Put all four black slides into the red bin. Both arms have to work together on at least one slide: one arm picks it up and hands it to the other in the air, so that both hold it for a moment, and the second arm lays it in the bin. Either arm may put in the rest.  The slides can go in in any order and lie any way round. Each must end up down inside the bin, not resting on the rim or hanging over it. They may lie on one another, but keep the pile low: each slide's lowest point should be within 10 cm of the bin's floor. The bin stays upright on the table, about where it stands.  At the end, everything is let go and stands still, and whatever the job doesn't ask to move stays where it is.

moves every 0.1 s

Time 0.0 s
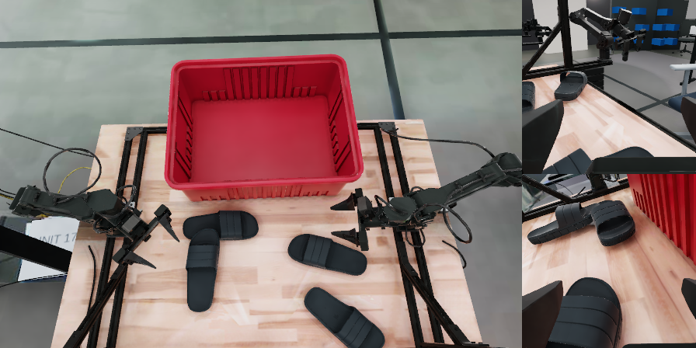C565 R548731318406534503512526596080 L438710290580502441441496420080

L501501500500499502500
L502505501499498508500
L504511501498495516500
L506518502499492523500
L505523504502489527500
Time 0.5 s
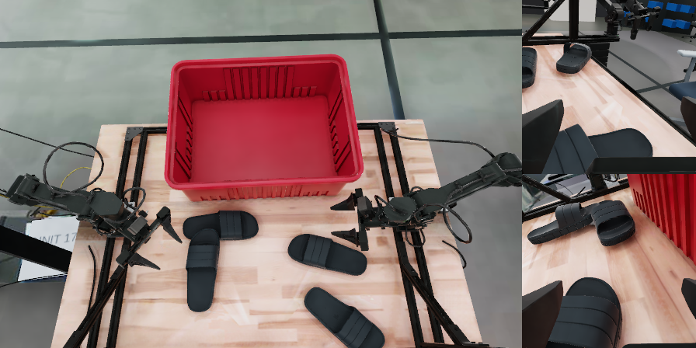C565 R548731318406534503512525596080 L439715290582521447449482416080

L504526507505487528500
L501527507508487528500
L499525509511486526500
L497521510514486522500
L496517510516488517500
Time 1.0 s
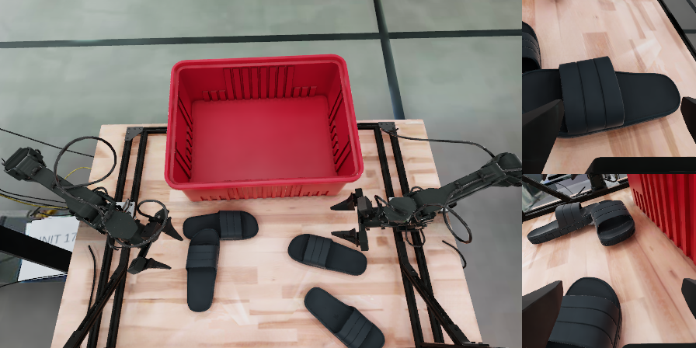C565 R548731318406534503512525596080 L439727294573563472479482404080

L496512509516490512500
L498508508513493508500
L499503505508495504500
L500502502503498502500
L500500500
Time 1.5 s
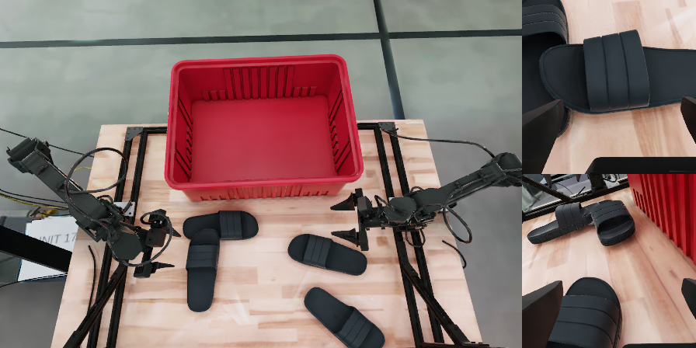C565 R548731318406534503512525596080 L438731297566574490489496401080

hold
hold
hold
hold
L503505500
L507510500
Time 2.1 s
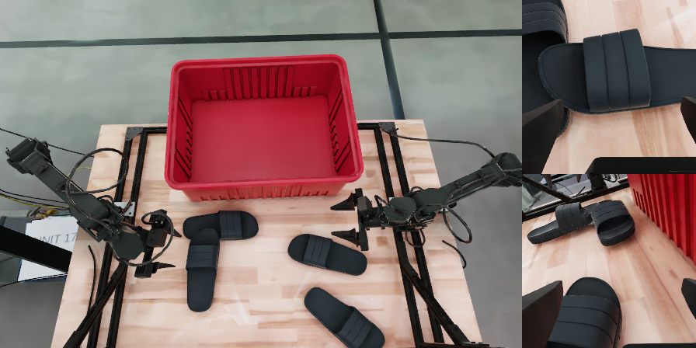C565 R548731318406534503512525596080 L438731297566574490489496401080

L508514499500500499500
L508513499
L508513499
L508512499499500500500
L507513499
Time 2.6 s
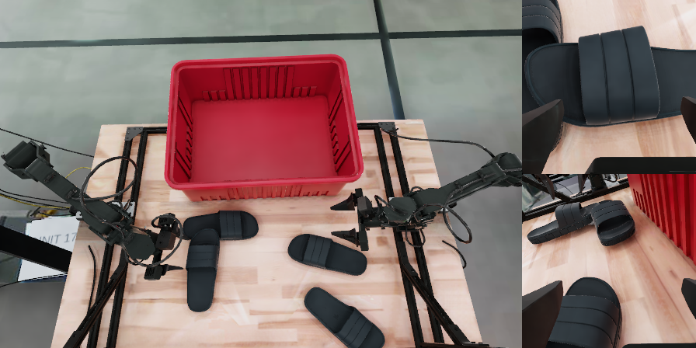C565 R548731318406534503512525596080 L443738296567574489489495401080

L508513499499500499500
L508513499
L508513498
L508512498
L508512499499500500500
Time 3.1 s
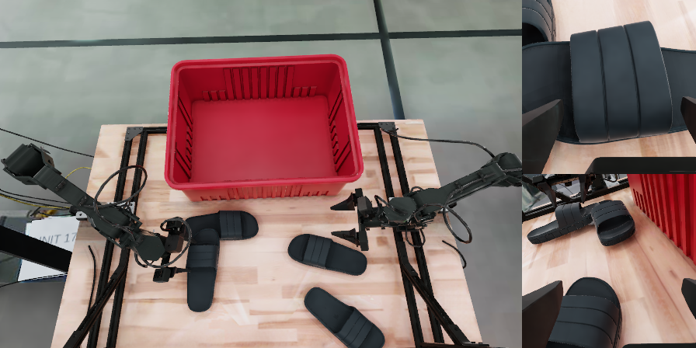C565 R548731318406534503512525596080 L446744296567573489489494401080

L504507500
L502504500
L502503500
L501502499500500500460
L500501500500500500460
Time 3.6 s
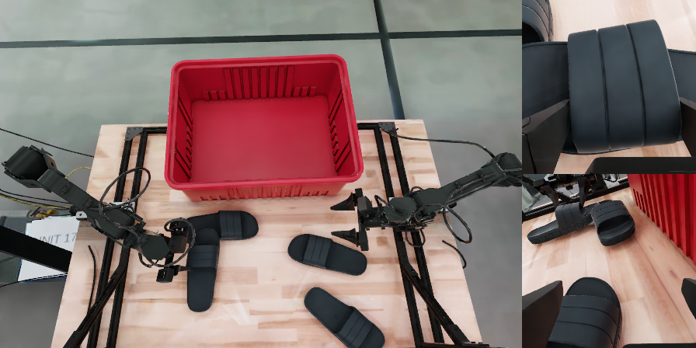C565 R548731318406534503512525596080 L448746295568573488489494401065

L500501500500500500460
L501501501500500500460
L500501500500500500460
L500501500500500500460
L500495500
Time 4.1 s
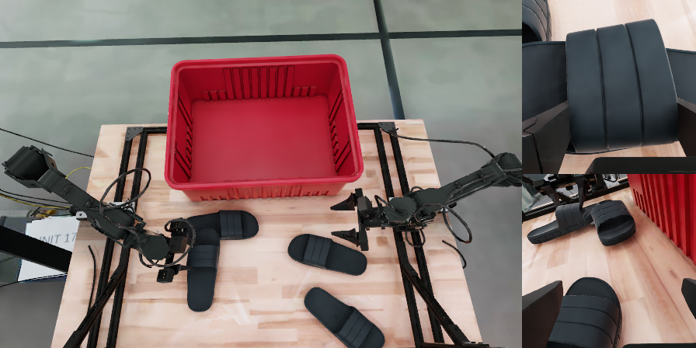C565 R548731318406534503512525596080 L448746295568573488489493401062

L499488500
L500485500
L501484500
L500484500
L500484499
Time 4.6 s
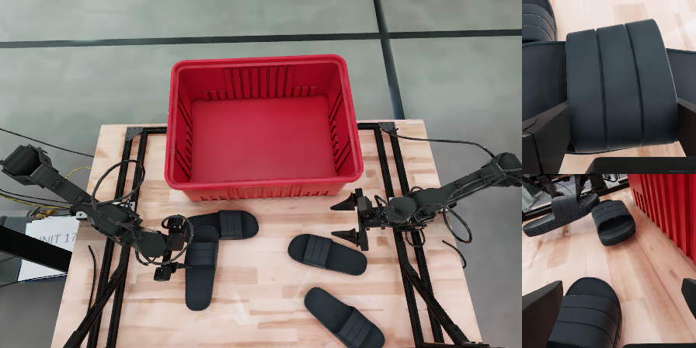C565 R548731318406534503512525596080 L448739296567573488489494401062

L500485500
L501487500
L501492500
L500497500
hold
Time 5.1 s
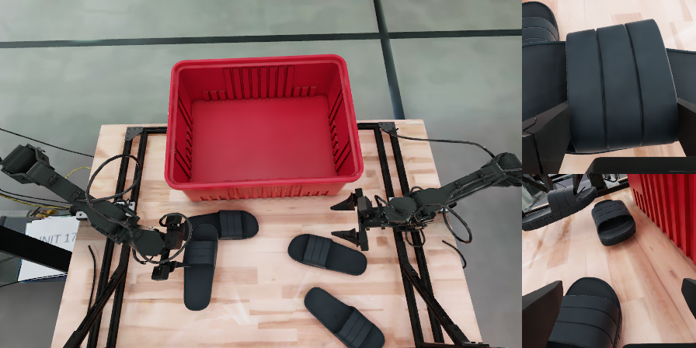C565 R548731318406534503512525596080 L448735296567573488489493401062

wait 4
L504496500500498499490
L514485502499495498490
L527470506498491496490
L539456510497487494490
L545448514496485492490
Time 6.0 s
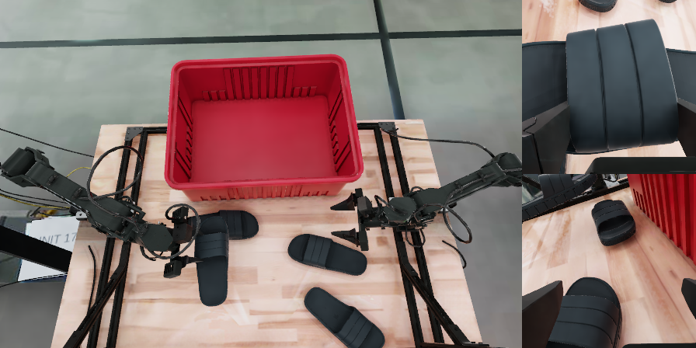C565 R548731318406534503512525596080 L460722298573568495502491400062

L547446517496484492490
L545448521497484492490
L539454522497486493490
L530465519498489494490
L519479513499493496490
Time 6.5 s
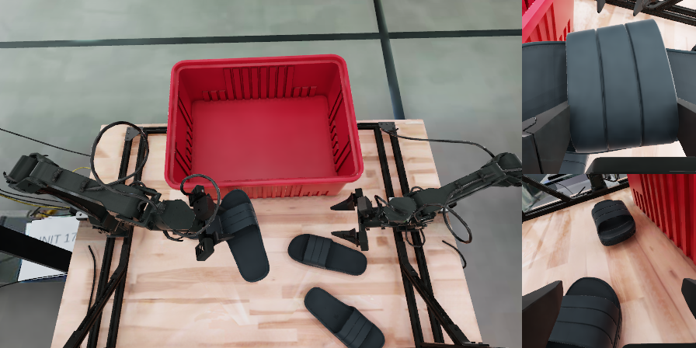C565 R548731318406534503512525596080 L479700308580559510524485404062

L507490504499497498490
L502498501
hold
hold
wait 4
R497496494499497498500
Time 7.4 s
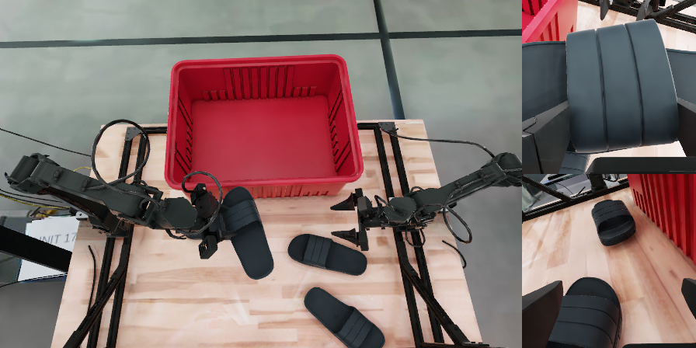C565 R548731318406534503512525596080 L480699308580558511525484405062

R491486480498490494500
R485478469496485491500
R486482472497487492500
R493492486498494496500
R498500498
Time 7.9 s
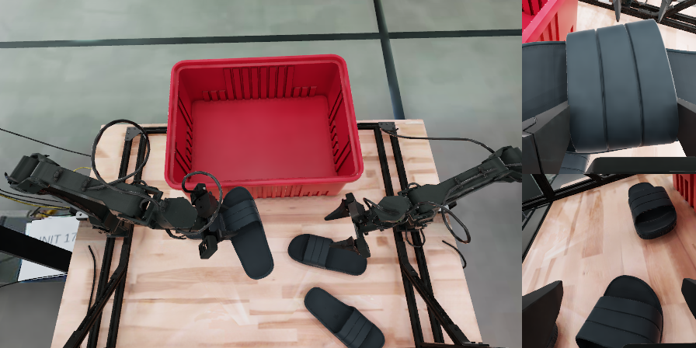C565 R543724308411544486499529596080 L480699308580558511525484405062

hold
hold
hold
R500500500
R498497499502499499500
R494491498503498498500
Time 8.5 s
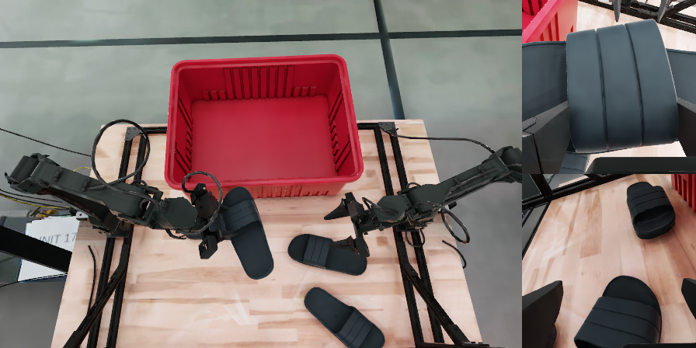C565 R542724308411545487500528596080 L480699308581558511525484405062

R490485498503497497500
R487481498504496497500
R484477498505496496500
R482475498506495495500
R479472499505494495500
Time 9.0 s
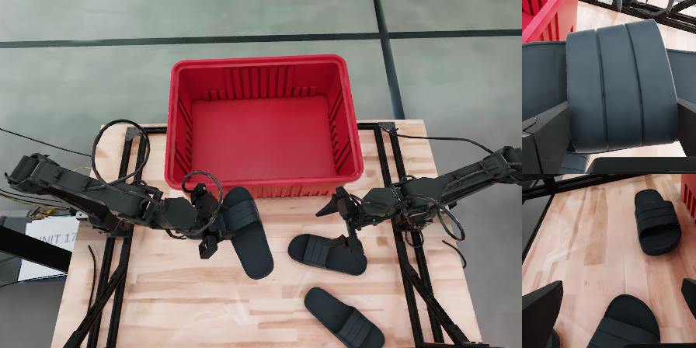C565 R534713307416552484494520598080 L480699308580558511525484405062

R477472499505493495500
R474473500505493494500
R473472502505492494500
R472472503505492495500
R472474504504491495500
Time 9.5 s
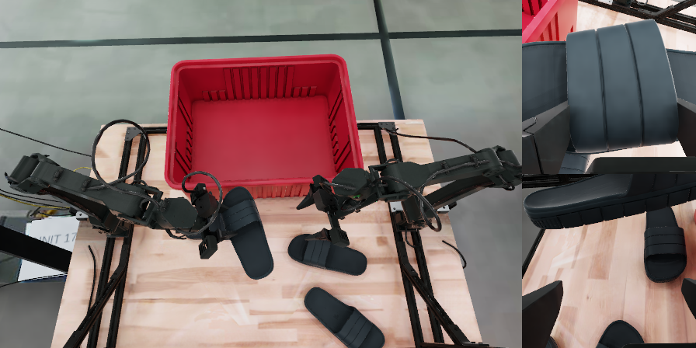C565 R523701307423561478484514598080 L480699308580558511525484405062

R472476506504491495500
R472478508503492495500
R473480508502492496500
R474484510501492496500
R476485511501493497500
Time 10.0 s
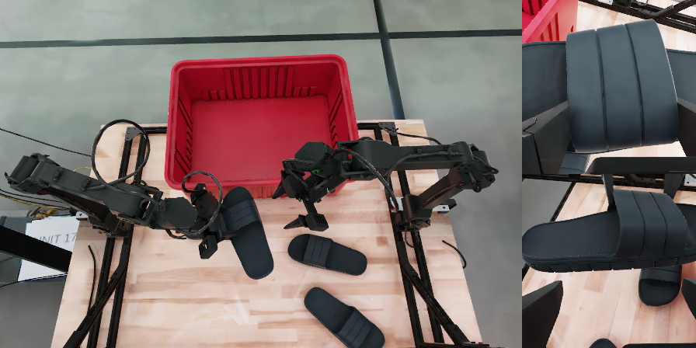C565 R507690312433568470470512595080 L480699308580558511525484405062

R479487510501493497500
R482490511500494498500
R484492510500495498500
R487495510499496498500
R490495507500496499500
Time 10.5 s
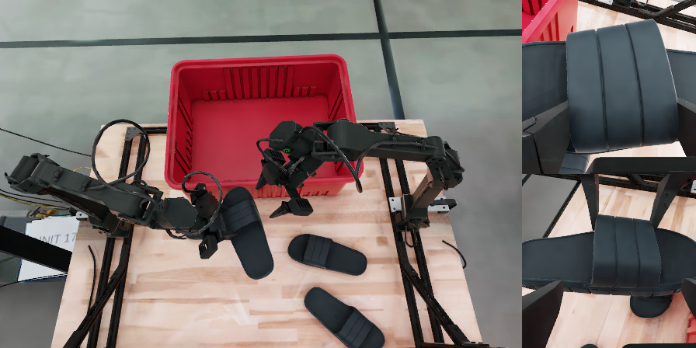C565 R499686317439570464462514591080 L480699308580558511525484405062

R492497505500497499500
R495498503
hold
hold
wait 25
R497505498
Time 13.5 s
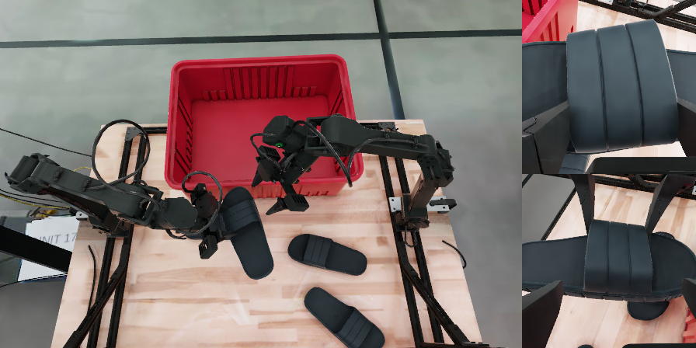C565 R497686318440571463460514591080 L480699308580558511525484405062

R494510496
R493513496
R493510496
R494510496500501500500
R495508497
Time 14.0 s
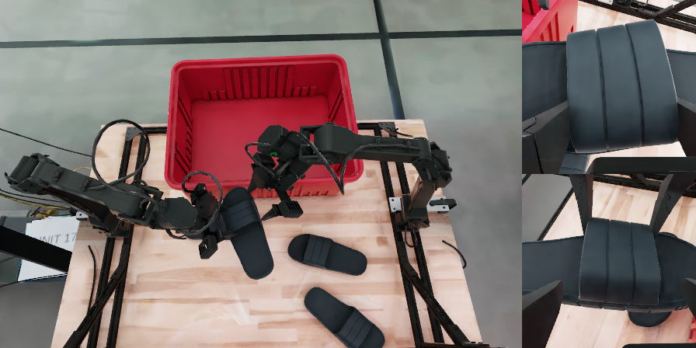C565 R494691316440571463460514591080 L480699308580558511525484405062

R496505498
R497504498
R497506497
R496507498
R496506498500501500500
